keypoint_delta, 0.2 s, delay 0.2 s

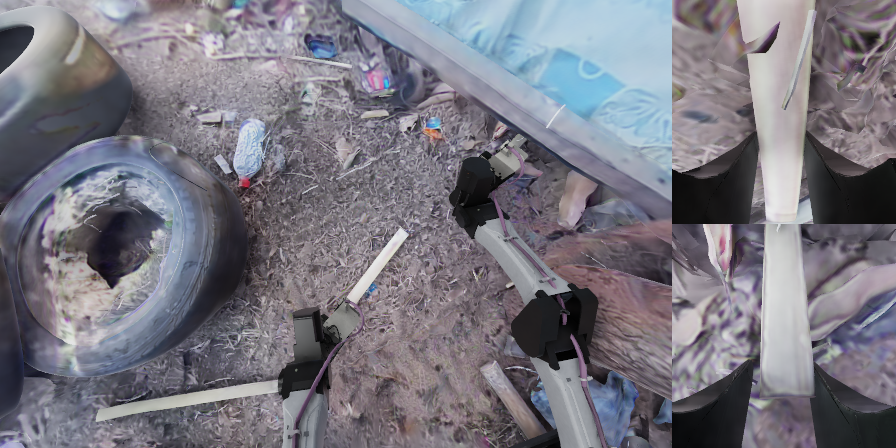R 409 680 303, 71 26 66, 69 -2 -73, 40. L -77 705 -174, 11 99 12, 79 -1 -62, 33. Camera 719, -5 98 21, 100 5 0

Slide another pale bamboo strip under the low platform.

R491489494501500498496501505 L500490501473500521526498481
